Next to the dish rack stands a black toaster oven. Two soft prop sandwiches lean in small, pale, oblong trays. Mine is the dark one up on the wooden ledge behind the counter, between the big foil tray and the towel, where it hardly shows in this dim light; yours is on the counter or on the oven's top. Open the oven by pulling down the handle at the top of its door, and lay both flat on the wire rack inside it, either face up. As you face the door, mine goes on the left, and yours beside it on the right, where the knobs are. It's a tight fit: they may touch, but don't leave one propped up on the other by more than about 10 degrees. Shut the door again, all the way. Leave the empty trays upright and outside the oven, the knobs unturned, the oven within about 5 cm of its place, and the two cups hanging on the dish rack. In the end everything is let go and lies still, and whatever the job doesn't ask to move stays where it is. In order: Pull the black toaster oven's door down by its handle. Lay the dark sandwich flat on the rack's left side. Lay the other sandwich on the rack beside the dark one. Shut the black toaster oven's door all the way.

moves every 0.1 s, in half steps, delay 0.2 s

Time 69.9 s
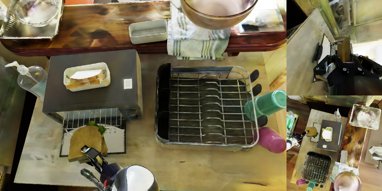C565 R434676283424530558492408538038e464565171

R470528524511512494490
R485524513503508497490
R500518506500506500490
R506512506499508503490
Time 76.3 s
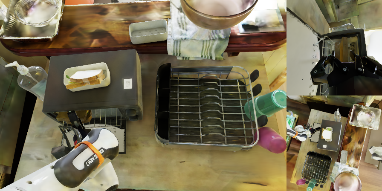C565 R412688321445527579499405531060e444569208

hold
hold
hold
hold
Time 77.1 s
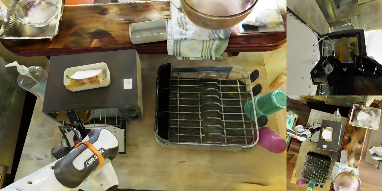C565 R412688321446527580498405531059e444569208

R506492410492500501500
R519480397489496499500
R529470390485492499500
R551438406482488497506
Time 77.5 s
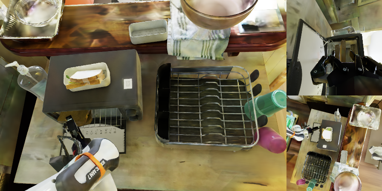C565 R413688311445529579499406533059e447567201

R570406425479488500506
R581374465480492502515
R582358494482496504509
R577354517482500504515
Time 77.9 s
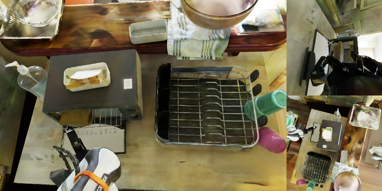C565 R419682299442537572494409541066e456564184

R574358533482502502506
R573364544481504500508
R573370550481506500500
R572384565476510497500
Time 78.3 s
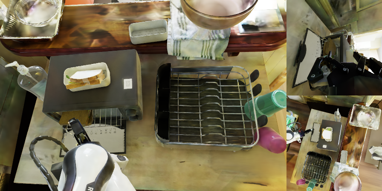C565 R429661300439541568494412548082e465566164

R570398580468512493500
R558426595463510491500
R547452605461508490500
R540484611459508490500
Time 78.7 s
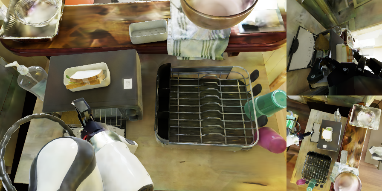C565 R439642307441547566494417555084e465568158

R538504616458508488500
R528516594467506490500
R520520569477506493500
R515518546484504495500
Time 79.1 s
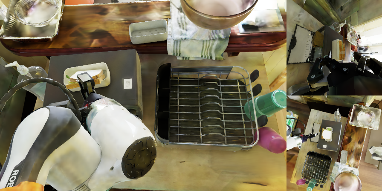C565 R444635318445558559493426567084e460565167

R513514527488504495500
R513506519491502497500
R510504518493502498500
R507504516493502498500
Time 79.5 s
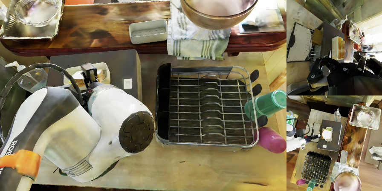C565 R445637323447563557493430571084e458564175

R506506513
R502506508
R501504504
hold
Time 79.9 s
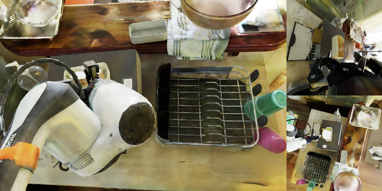C565 R446637325448565555493432573084e458564177

hold
R499496496
R499496496
R499496496
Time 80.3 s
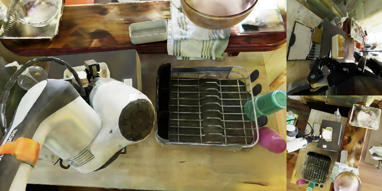C565 R446637326448565555492432573084e457564178

R499496496
R499496496
R499496496
R499498496
R499498496
R499500496
R499502496
R499502496
R499504496
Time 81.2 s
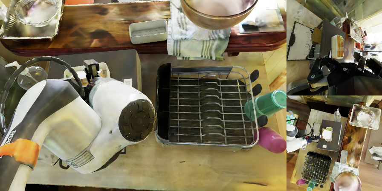C565 R446637325448565555492432573084e457564178

R499504496
R485522511
R468540525
R456554540500498500488
R448564555502498499488
R457564560504500499475
R464554564505502496485
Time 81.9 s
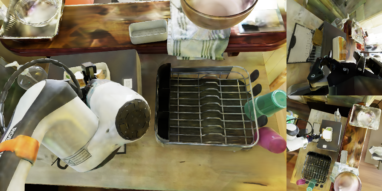C565 R442641326446565553492433574077e457564180

R480534555505502496486
R490518545505502496500
R497508535506502498500
R499504530506502498500
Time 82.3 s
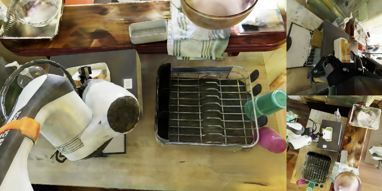C565 R437648330446566552492434575057e455564187

R500502527506502498460
R500502527506502498460
R499504523506502498460
R499508517502502499460
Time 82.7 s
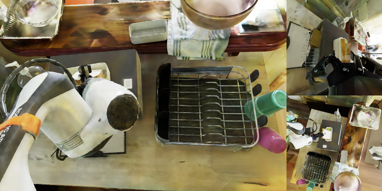C565 R436648332446565553492433574050e454564189

R501510508499502498464
R503510501499500498473
R504510499499500498476
R503508497500500500476
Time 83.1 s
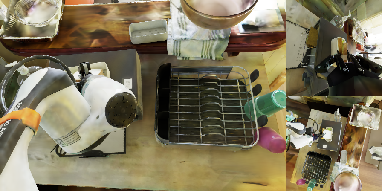C565 R436648334447565555492432573024e454565191

R503508497498500501476
R503506497
R503506497
R503506497
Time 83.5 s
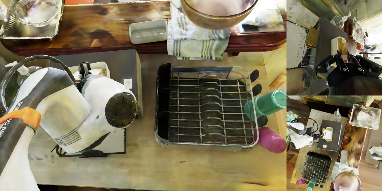C565 R436648335447564555492432572024e454565191

R503506497
R504484486
R505462477
R506440467
R505420458
R503400451
R500390443
R496408449
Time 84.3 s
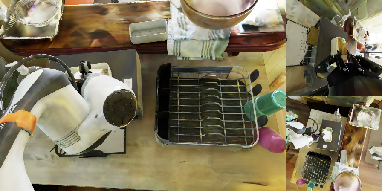C565 R438645333449566554491433573024e454564188

R492430456
R488454464
R488468470
R489472474
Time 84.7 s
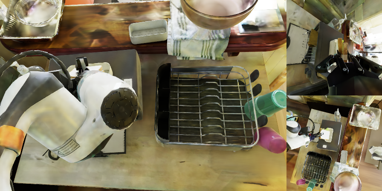C565 R439636330448565555492432573024e456564182

R490470476
R493470479
R494476483
R498488488
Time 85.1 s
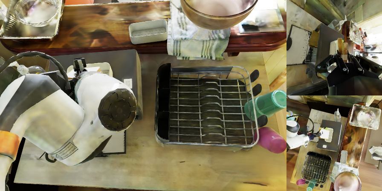C565 R438635328447565554492432573024e456564180

R501498496
R501504502
R499506504
R500506506
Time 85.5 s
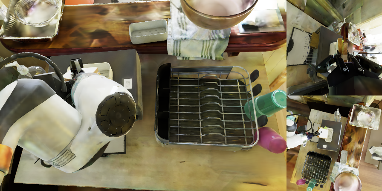C565 R438632326447565555492432573024e457564176

R500504506
R501504508
R501502508
R501502508
R501500508
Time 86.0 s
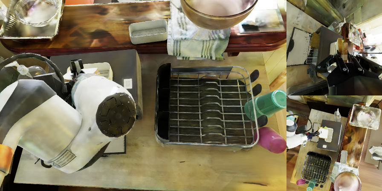C565 R437632326447565554492432573024e457564176

R501498508
R500496506
R500494506
R501496504
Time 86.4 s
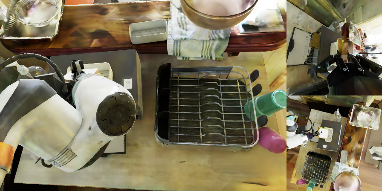C565 R437633326447565554492433573024e457564177

hold
hold
hold
hold
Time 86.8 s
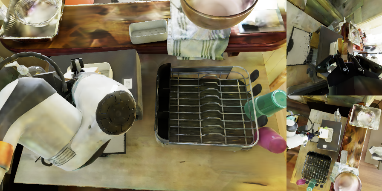C565 R438632327447565554492432573024e457564177

R503486459509490508490
R509472417517480513490
R512466374524472522490
R514462342526466529490
R510490331527468531490
R504520332524470530490
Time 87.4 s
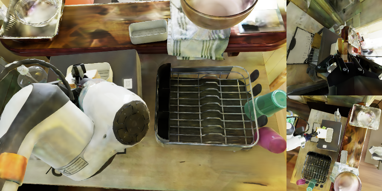C565 R440631320440560553488428569024e459565171

R498562351521476525490
R491590370517482520490
R490608392514486517490
R488618405511490513490
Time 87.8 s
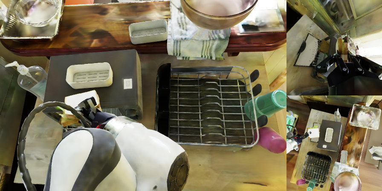C565 R444635299427548549488421560024e465568156

R490622419512494511490
R494624428512496511490
R502626447520504508490
R509630461525510505490
